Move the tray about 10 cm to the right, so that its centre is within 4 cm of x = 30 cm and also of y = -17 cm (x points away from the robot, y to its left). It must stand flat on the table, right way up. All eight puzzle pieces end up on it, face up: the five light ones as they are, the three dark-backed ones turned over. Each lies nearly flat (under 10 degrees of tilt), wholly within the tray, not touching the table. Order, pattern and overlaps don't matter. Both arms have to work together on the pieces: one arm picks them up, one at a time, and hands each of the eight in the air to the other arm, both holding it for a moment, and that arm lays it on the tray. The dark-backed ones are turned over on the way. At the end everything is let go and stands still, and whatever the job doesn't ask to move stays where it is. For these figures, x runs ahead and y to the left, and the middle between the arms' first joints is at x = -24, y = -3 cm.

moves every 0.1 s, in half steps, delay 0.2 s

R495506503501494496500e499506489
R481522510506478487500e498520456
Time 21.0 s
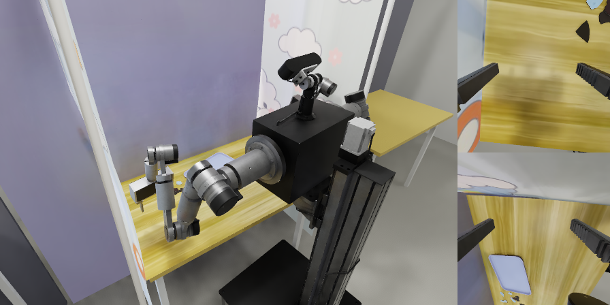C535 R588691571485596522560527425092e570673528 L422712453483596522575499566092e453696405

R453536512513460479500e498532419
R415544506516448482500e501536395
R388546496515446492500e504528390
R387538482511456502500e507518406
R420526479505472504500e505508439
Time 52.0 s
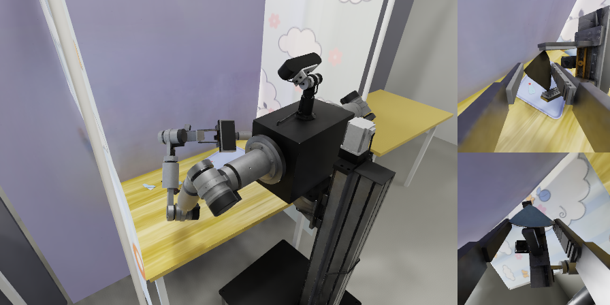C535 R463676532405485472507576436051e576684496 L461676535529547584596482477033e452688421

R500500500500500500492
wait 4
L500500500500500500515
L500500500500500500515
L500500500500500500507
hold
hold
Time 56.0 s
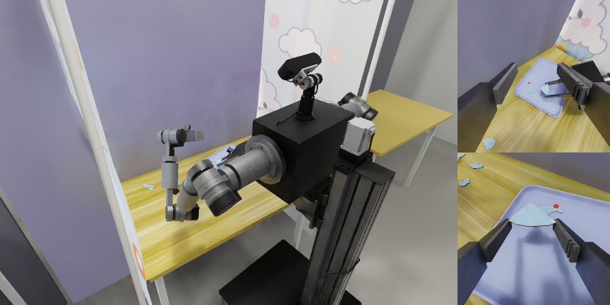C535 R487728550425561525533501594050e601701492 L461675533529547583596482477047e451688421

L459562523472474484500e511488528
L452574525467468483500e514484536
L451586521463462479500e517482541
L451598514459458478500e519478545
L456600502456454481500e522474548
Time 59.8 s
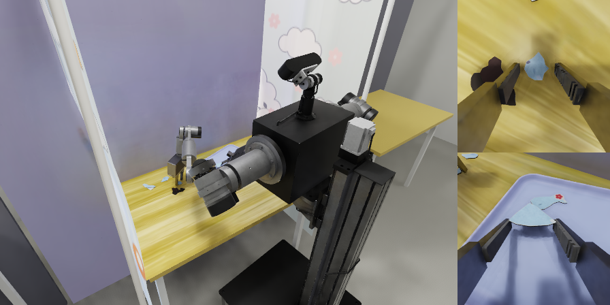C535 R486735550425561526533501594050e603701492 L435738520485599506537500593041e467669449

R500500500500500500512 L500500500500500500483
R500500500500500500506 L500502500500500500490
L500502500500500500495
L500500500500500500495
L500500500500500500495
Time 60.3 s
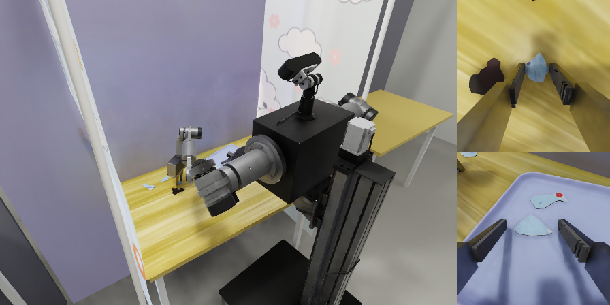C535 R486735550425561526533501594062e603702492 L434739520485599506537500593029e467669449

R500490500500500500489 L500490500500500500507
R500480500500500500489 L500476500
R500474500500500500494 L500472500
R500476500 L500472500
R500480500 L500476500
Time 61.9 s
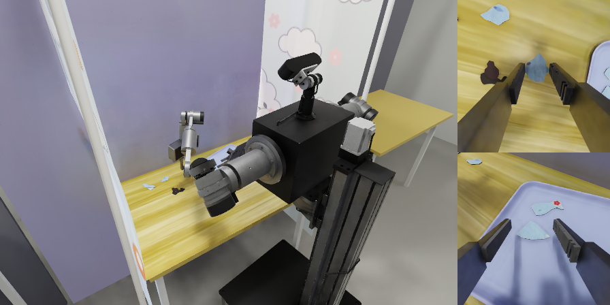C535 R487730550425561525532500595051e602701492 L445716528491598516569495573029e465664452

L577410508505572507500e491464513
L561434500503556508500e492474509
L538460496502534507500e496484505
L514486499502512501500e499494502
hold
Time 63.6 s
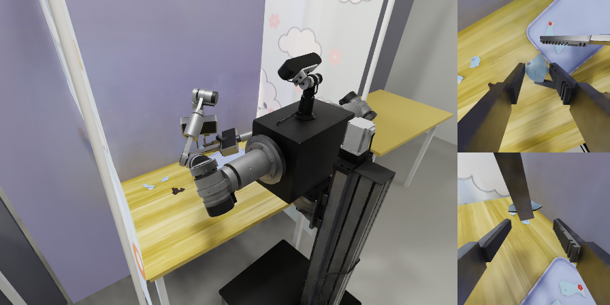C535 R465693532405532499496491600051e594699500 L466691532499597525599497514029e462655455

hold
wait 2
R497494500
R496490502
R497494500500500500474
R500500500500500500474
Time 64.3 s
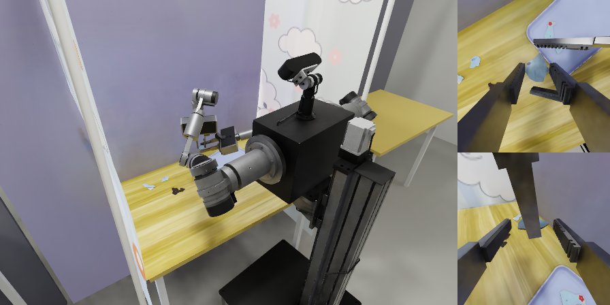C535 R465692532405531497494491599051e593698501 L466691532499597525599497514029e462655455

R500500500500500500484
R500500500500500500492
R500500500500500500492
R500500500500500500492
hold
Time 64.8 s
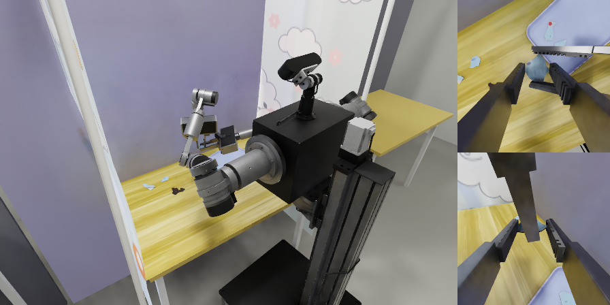C535 R464692532405531498494491599033e593698501 L466691532499597525599497514029e462655455

hold
hold
hold
L500500500500500500514
L500500500500500500514
L500500500500500500507
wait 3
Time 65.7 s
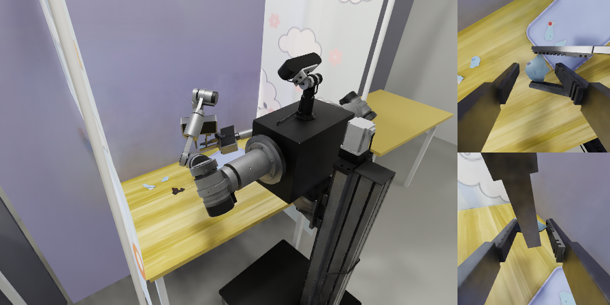C535 R464692532405531498494491599033e595698498 L466691532499597525599497514043e462655455

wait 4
R506518508497508497490e509504487
R529566525491522495490e531512455
R561618539485538490490e556516419
R591650541485548484490e572510398
R610650531489548482490e574498395
R608624519492540485490e564490407
R574578506495524490490e541490440
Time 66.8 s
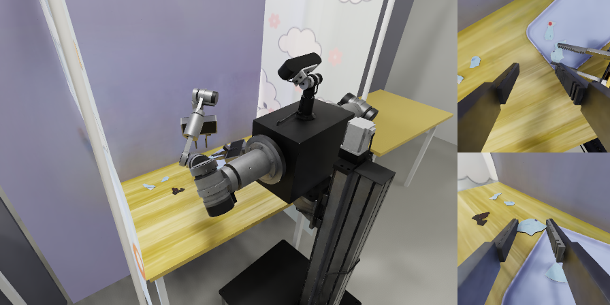C535 R482721541413542526528500596033e605700484 L466691532499597525599497514043e462655455

R530530499498508496490e517494477
R506504500
hold
hold
hold
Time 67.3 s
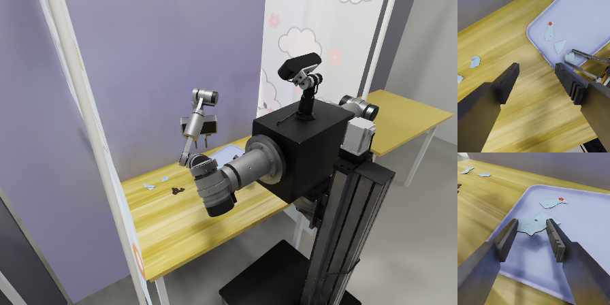C535 R492731542418546534538501592033e612699473 L466691532499597525599497514043e460656454

L470518504498488499500e491504495
L394562507500458497500e472516481
L302614494503424497500e452534461
L244652457500408500500e441540446
L237660414498410506500e442536442
L272638391497424510500e451532447
L358584417498456509500e469518465
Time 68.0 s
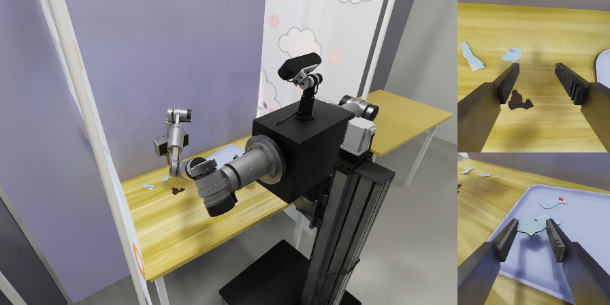C535 R492731542418546534538501592033e612699473 L421718527486597522575496566043e452661447

L445534463497484503500e488506487
L491504495
hold
hold
hold
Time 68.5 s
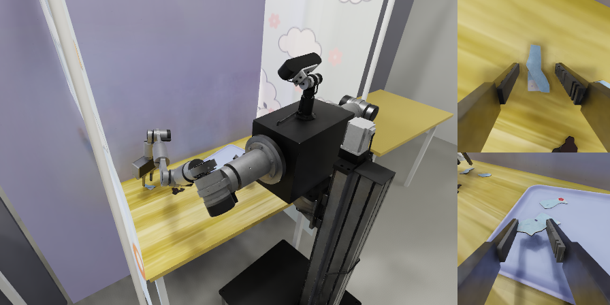C535 R492731542418546534538501592033e612699473 L396734513477596514553501585043e446665441

L496506499e500504497
L489518498502500501500e498506493
L487518500e498508493
L493510499e498504496
hold
hold
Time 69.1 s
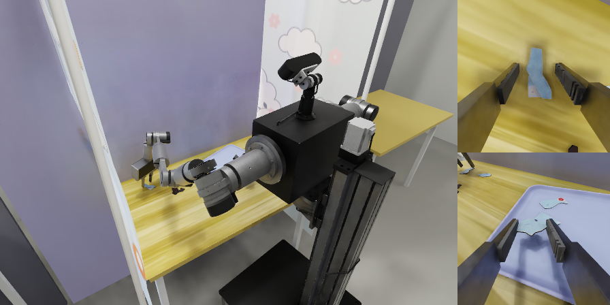C535 R492731542418546534538501592033e612699473 L394736513477596515553500585043e446665440

hold
hold
R500512500 L498500499502500501491
R500520500 L498500499502500501491
R500518500 L498502499500500500495
R500514500 L500506497
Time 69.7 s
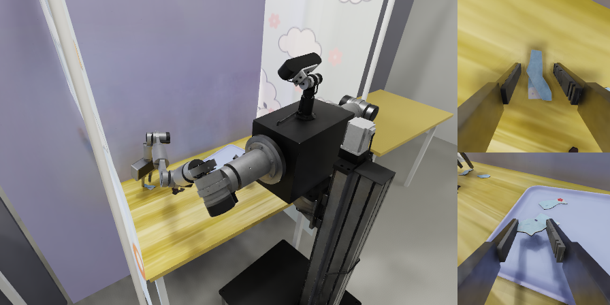C535 R491732542418546534539501592033e612699473 L394736514476596516554499584037e445665440

R501512498 L498510499
R500508500 L499510502
R500506500 L500512500
R500504500500500500514 L500506500500500500480
R500502500500500500512 L500502500500500500480
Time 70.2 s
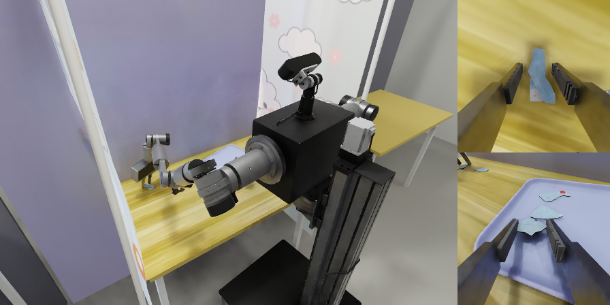C535 R492735542418546534539501592033e614700475 L394738513476596515553500585035e445666440

R500500500500500500506 L500500500502500501489
L500500500502500501495
L500502497500500500495
L500500500500500500495
R500490500500500500540 L500488500500500500505
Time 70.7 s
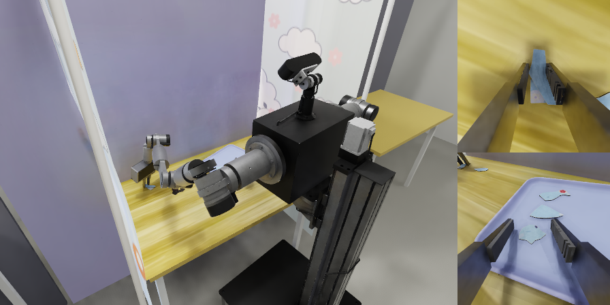C535 R492736542418546534539501592045e614700475 L393738513476596515554500584021e446666440

R500480500500500500540 L500476500
R500476500500500500534 L500472500
R500478500500500500521 L500472500
R500478500500500500508 L500472500
R500488500 L498484499
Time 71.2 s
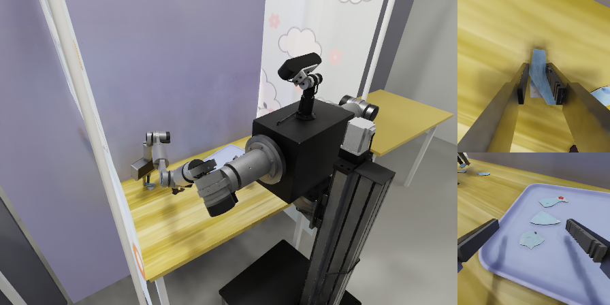C535 R491731543418546534538500592089e613699474 L394734513476596515554500584020e445665440

L497496500
hold
hold
hold
L511490509500506500500e502502501
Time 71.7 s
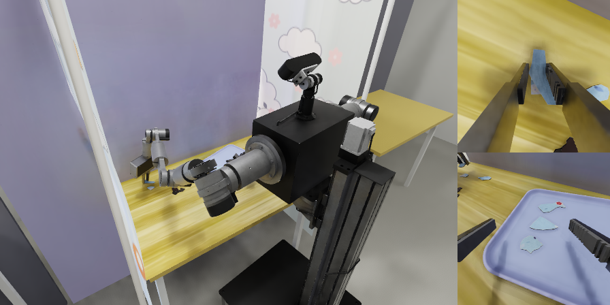C535 R491729543418546534539500592089e612698473 L394732513476596515553500585020e445664440

L542470531501522498500e506498505
L582442555503540497500e511496512
L624418570504558495500e517490520
L651402569505572497500e520488523
L673390559506584500500e523484525
L687388537505592504500e525482529
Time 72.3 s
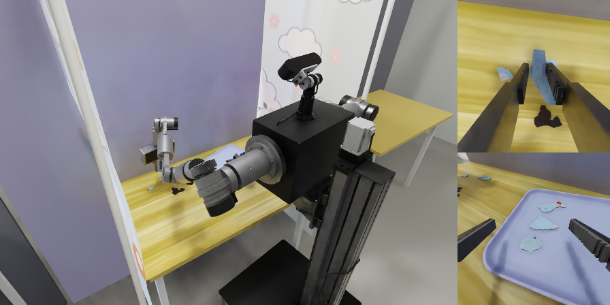C535 R491729543418546534539500592089e612698473 L414717525486596524580497560020e448663443

L684396513503592508500e525482526
L667410493504586511500e523482525
L637426478504576511500e520484520
L602448474502560510500e517488514
L557470483502534504500e511492509
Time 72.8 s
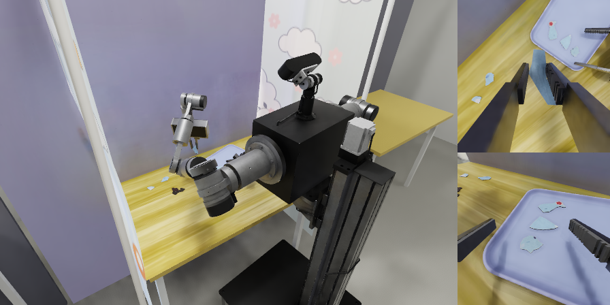C535 R491729543418546534539500592089e612698473 L461690530504595532598502481020e454658450

L519488493502512501500e503498503
hold
hold
hold
hold
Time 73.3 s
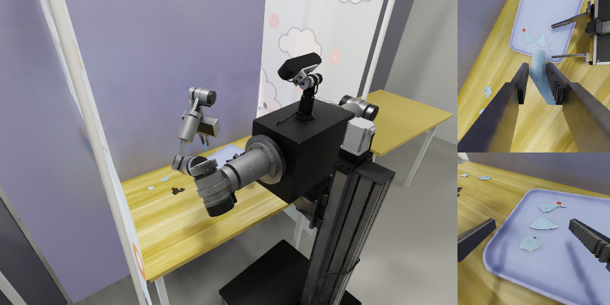C535 R491729543418546534539500592089e611699474 L472684528508594532591506460020e456657452

R481474494500494503500e492504512
R440406478504478514500e475510542
R407336452508460525500e457514574
R408304423512448526500e447510592
R435322416516450521500e449504588
R468386439512466513500e467498556
R489456472506486505500e488498524
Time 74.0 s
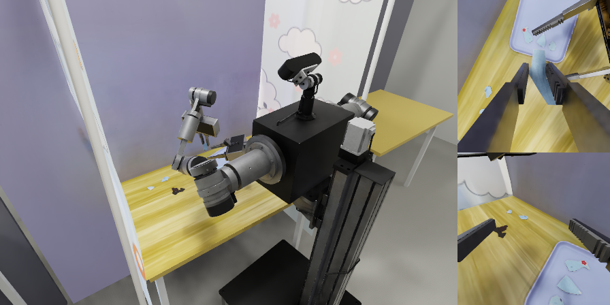C535 R473690527404528504504497600089e603701488 L472684528508594532591506460020e456657452

R498492496
hold
hold
hold
R500502503
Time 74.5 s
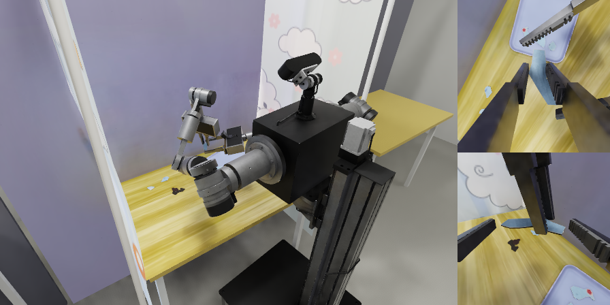C535 R471685524403526499497494600089e600700494 L472684528508594532591506460020e456657452

R500502503
hold
R500500500500500500474
R500502500500500500474
R500500500500500500484
R500500500500500500492
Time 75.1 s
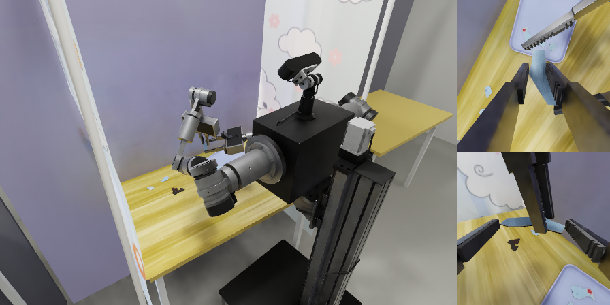C535 R471685524403526499497495600072e600701494 L472684528508594532591506460020e456657452

R500500500500500500492
R500500500500500500492
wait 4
L500502500500500500521
L499500502500500500521
L500500500500500500512
hold
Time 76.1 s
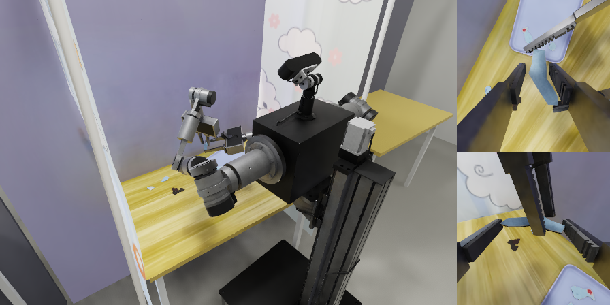C535 R471685524403526499497495600072e600701494 L472684528508594532591506460034e456657452

hold
hold
L500492500
L500484500
L500488500
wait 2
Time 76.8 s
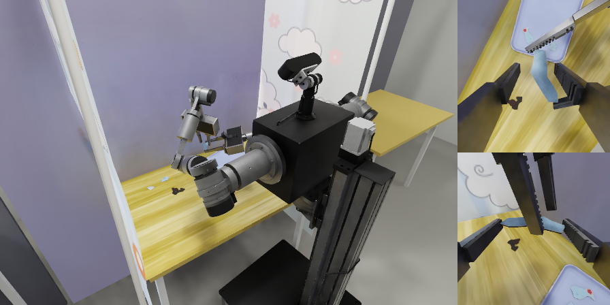C535 R471685524403526499497495600072e600701494 L471683527508594532591506459041e455656452

hold
R500508516498506499490e501500496
R500528555495520496490e499496486
R506556600491536492490e494492474
R518584629488548490490e492488464
R536606636488552487490e491486458
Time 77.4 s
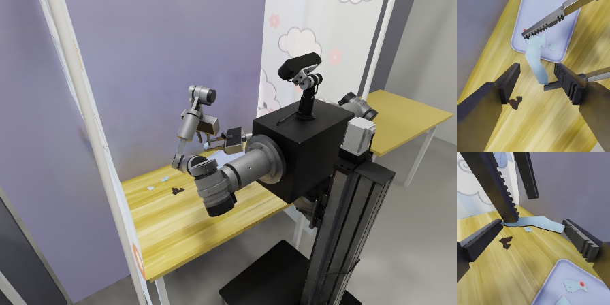C535 R472692536405529512512498599072e599700491 L471682527508594532591506459041e455655452

R553616622489550485490e491484458
R563620602492548485490e491482458
R562608572495538485490e493484462
R552584544495528488490e492486472
R530548520498516493490e496492483
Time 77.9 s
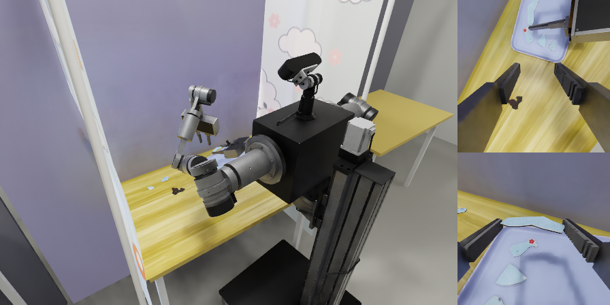C535 R486722567424543548554501584072e597696482 L471682527508594532591506459041e455655452

R510516503e498496493
R503504500
hold
hold
hold
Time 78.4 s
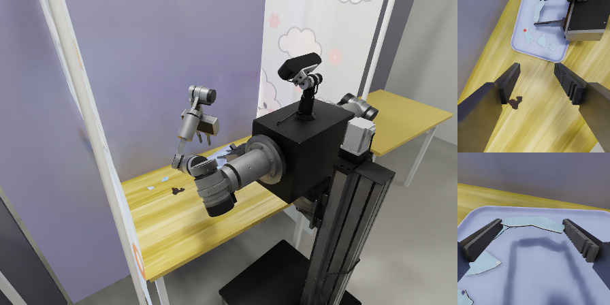C535 R490728569429546553560500580072e596695479 L471682527508594532591506459041e456657452

L492510501498492499500e501504498
L466536503495472493500e502522491
L435570499494446489500e503542481
L411600490490428487500e505558473
L396624471486418488500e509566465
L391638452484414491500e513568461
L400640435483420496500e514564459
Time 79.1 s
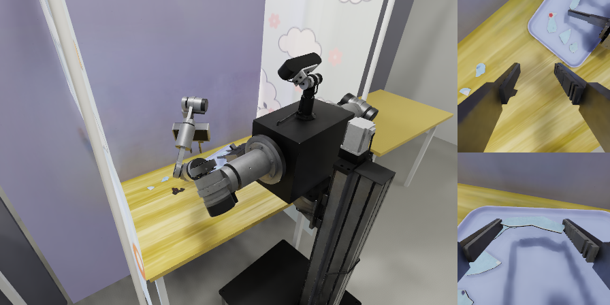C535 R490728569429546553560500580072e596695479 L456699526502596529600496504041e457665448

L414630426483428498500e514558459
L437600432487446502500e513544466
L463562455493468502500e508528478
L490524481497490500500e504510493
L498504496
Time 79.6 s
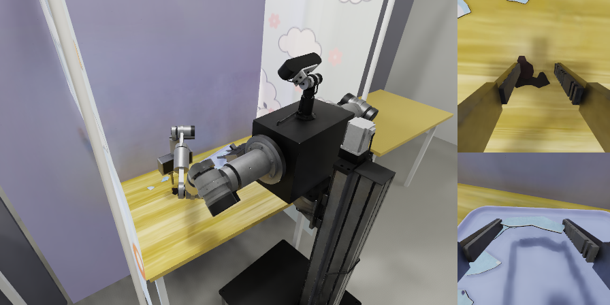C535 R490728569429546553560500580072e596695479 L433732509491599512576499565041e460679439

hold
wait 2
L496508499500502500500e497500497
L488522495500508500500e492504491
L488522492498508499500e491506489
L494512495e494502495
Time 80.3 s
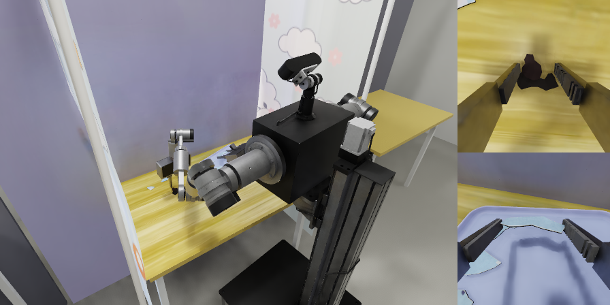C535 R490728569429546553560500580072e596695479 L432733509490599513576500565041e460680437

hold
hold
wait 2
R500512500
R500524500
R500528500
